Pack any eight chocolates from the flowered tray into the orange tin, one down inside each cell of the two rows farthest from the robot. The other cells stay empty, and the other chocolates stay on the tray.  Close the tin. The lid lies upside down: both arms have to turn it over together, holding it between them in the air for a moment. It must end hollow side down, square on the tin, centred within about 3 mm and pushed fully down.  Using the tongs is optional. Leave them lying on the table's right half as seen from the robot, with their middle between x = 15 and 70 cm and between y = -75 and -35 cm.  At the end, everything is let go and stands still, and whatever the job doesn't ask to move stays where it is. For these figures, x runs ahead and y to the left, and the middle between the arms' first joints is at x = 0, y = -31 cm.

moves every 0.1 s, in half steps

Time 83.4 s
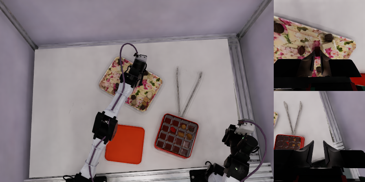C574 R611818298518558579597500478038 L504862374514587548597498475020

L499480496500500500488
L500460498503500497488
L507418484
L514378470
L538340442504504499490
L563304424508506498490
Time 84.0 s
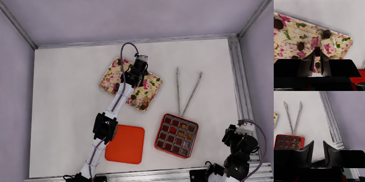C574 R611818298518558579597500478038 L506857370514588545597498474020

L593316395512506497490
L604342372512504499490
L602386354508500500490
L601418358508498500490
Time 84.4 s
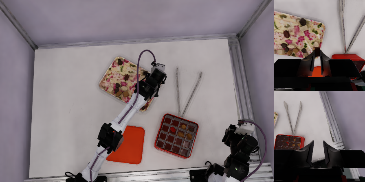C574 R611818298518558579597500478038 L525841350517588544594498467020

L598442369508494500490
L595450378510492500490
L596446382514492499490
L593444378512492499490
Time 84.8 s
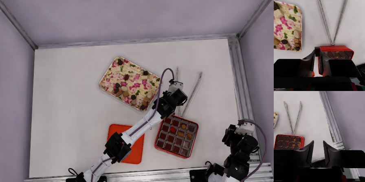C574 R611818298518558579597500478038 L543841328517588544593500464020

L577462394512492499490
L563482418512490499490
L530516458509488502490
L505536487507488505490
